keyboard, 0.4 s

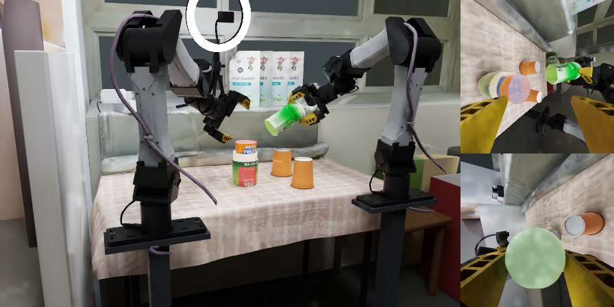R 212 136 1222, -85 51 11, 52 85 6, 66. L 19 157 1121, 64 47 61, 51 -85 13, 93. Camera 353, 0 22 98, 100 0 0

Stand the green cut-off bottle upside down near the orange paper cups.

R> d42 f12 w10 i6 q1 l15 x3 L> d12 f1 s2 k2 e1 j16
